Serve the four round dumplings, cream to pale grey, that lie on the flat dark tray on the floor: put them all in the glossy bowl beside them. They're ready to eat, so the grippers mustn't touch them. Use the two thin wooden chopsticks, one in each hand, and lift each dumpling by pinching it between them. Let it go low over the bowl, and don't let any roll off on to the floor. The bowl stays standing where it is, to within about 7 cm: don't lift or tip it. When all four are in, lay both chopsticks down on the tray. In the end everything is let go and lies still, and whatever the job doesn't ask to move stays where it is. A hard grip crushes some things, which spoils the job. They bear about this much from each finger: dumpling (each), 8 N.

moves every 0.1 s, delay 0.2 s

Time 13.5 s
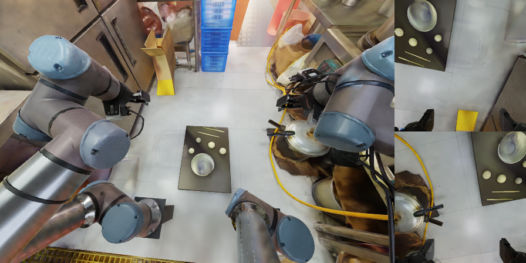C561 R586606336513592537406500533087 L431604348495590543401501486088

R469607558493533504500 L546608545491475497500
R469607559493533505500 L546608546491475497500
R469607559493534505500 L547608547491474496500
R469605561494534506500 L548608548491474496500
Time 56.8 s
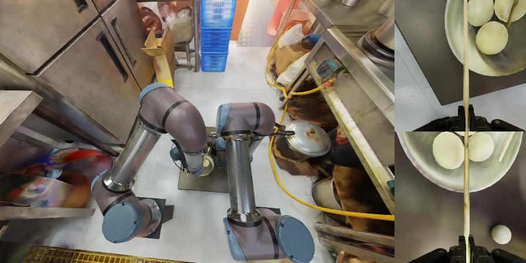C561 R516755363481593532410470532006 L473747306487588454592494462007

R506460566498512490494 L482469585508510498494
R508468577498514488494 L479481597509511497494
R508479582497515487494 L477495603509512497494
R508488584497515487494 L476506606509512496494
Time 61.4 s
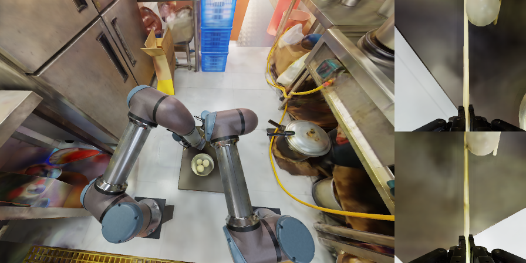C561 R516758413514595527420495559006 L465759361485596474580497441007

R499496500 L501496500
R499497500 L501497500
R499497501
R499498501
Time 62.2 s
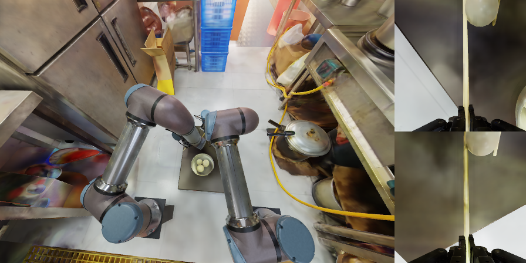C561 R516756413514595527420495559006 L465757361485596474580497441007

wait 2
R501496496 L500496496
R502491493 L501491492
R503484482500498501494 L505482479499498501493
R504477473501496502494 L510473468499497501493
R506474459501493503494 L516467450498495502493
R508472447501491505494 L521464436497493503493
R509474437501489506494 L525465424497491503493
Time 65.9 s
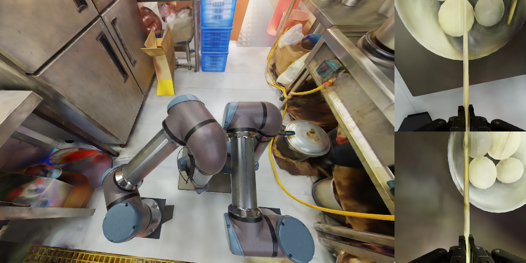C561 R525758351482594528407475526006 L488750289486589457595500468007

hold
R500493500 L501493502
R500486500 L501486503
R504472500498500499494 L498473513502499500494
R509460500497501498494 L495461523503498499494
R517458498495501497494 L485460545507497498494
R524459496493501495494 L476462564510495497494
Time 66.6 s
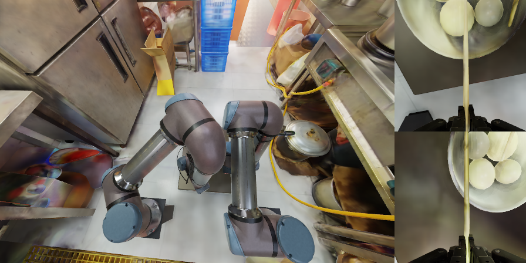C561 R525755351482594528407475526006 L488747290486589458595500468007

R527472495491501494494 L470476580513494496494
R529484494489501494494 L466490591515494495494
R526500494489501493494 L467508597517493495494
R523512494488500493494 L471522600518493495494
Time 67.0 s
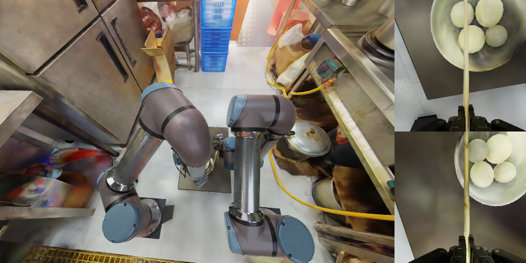C561 R530746350486596523406480528006 L483739303489592464596500471007

R517525496489500493494 L475537599518493496494
R513535497489500493494 L478548596517493496494
R508545497489500493494 L484557589516494497494
R503551497490500494494 L488563582515494497494
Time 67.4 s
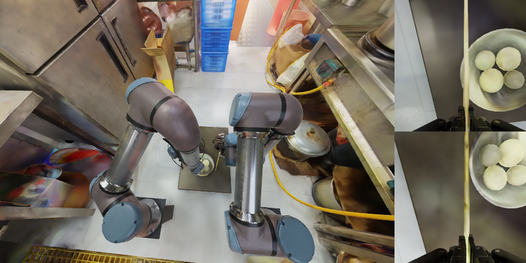C561 R536748348491599513405488530006 L476743326495597477597500477007

R500554497491500495494 L493565570513495498494
R497555498492500495494 L496565561511496498493
R496554498494500496494 L499562548509497498493
R496552499495500497494 L500558538507497499493
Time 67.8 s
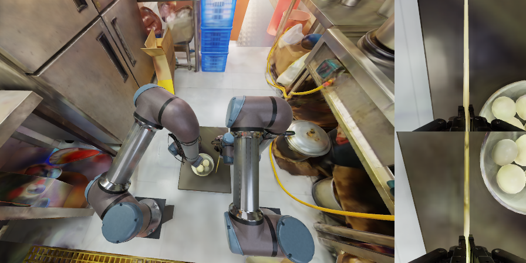C561 R537760347496600505405495530006 L473757346498599489598500482007

R496546499497500498494 L501551527505498499493
R497541499 L501545519503499499493
R498533500 L501535512
R498526500 L501527508
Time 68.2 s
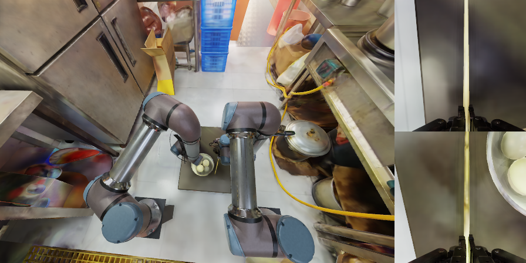C561 R536772347499600500405499531006 L473772356499600495599500484007

R499517501 L500518505
R499510501 L500511503
R499505501 L500506502
R500502501 L500503501
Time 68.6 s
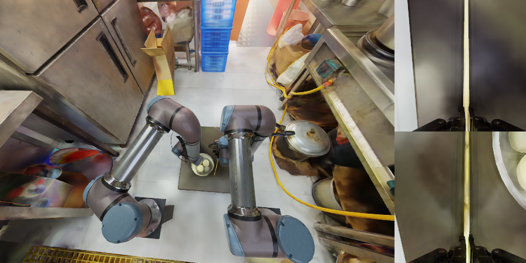C561 R536779347500600500405500531006 L473779358500600496599500484007

hold
hold
hold
hold
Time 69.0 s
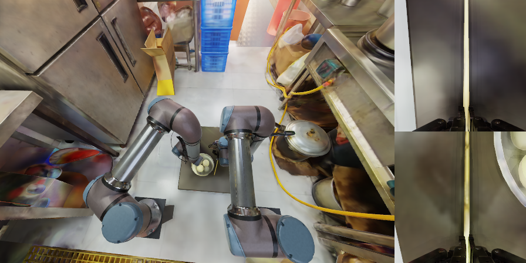C561 R536780347500600500405500531006 L473780359500600496599500484007

hold
R500499500500500500526 L500499500500500500526
R500499500500500500526 L500499500500500500526
R500498500500500500526 L500498500500500500526
R500497500500500500526 L500497500500500500526
R500491500500500500517 L500490500500500500516
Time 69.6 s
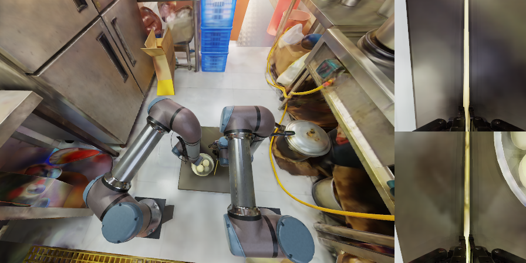C561 R536780347500600500405500531010 L473780359500600496599500484012

R500484500 L501483501
R500470500 L501468501
R500457500 L501456501
R500446500 L500445500
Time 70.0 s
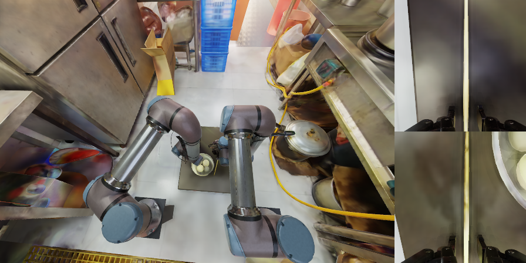C561 R536778347500600500405500531032 L473778359500600496599500484033

R500438500 L500437500
R500441499 L500440500
R500446499 L500445500
R500459499 L500457500
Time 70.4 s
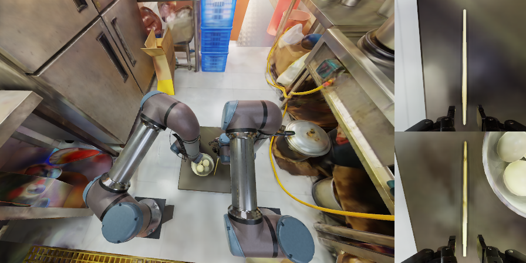C561 R536766347500600500405500531032 L473766359500600496599500484033

R500470499 L500468500
R500481499 L500480500
R500489500 L500488500
R500495500 L500493500
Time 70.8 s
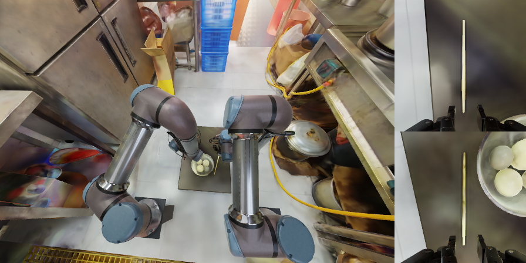C561 R536755347500600500405500531032 L473755359500600496599500484033

R500498500 L500496500
L500498500
hold
hold
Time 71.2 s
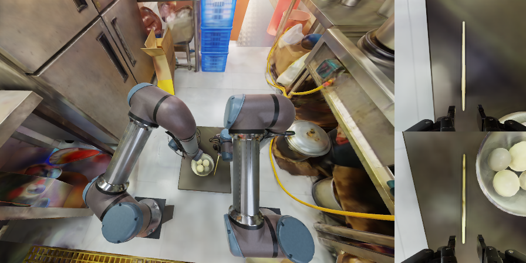C561 R536753347500600500405500531032 L473753359500600496599500484033

hold
hold
hold
hold
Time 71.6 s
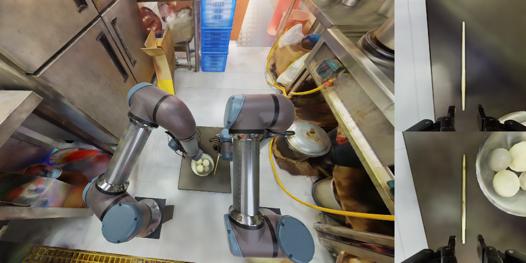C561 R536753347500600500405500531032 L473753359500600496599500484033

hold
hold
hold
hold
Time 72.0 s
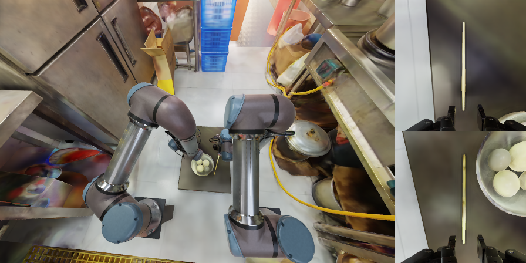C561 R536753347500600500405500531032 L473753359500600496599500484033

hold
hold
hold
hold
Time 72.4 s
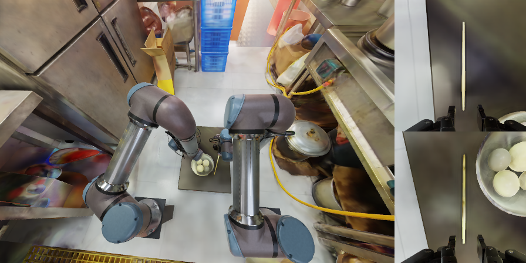C561 R536753347500600500405500531032 L473753359500600496599500484033

done
